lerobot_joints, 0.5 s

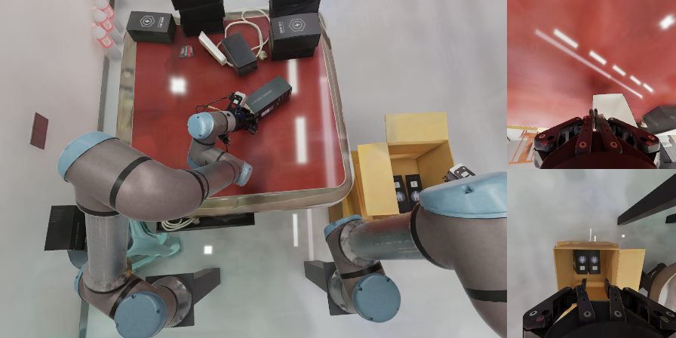R joints 13 -82 134 -146 -78 -74, 277 -664 56, 22 -1 -97, 4 100 0, 40. L joints 56 -48 110 -195 -106 22, 629 -43 46, 39 -59 -71, 86 50 6, 3. Camera 145 -33 1008, 28 2 -96, -8 -100 -4
{"right_j1.pos": 12.6, "right_j2.pos": -81.5, "right_j3.pos": 134.2, "right_j4.pos": -145.8, "right_j5.pos": -77.9, "right_j6.pos": -73.9, "right_grip.pos": 46, "left_j1.pos": 56.5, "left_j2.pos": -47.6, "left_j3.pos": 110.1, "left_j4.pos": -194.8, "left_j5.pos": -105.7, "left_j6.pos": 22.4, "left_grip.pos": 4}

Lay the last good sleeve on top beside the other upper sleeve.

{"right_j1.pos": 12.6, "right_j2.pos": -81.5, "right_j3.pos": 134.2, "right_j4.pos": -145.8, "right_j5.pos": -77.9, "right_j6.pos": -73.9, "right_grip.pos": 45, "left_j1.pos": 56.5, "left_j2.pos": -53.4, "left_j3.pos": 110.3, "left_j4.pos": -189.2, "left_j5.pos": -105.7, "left_j6.pos": 22.4, "left_grip.pos": 0}
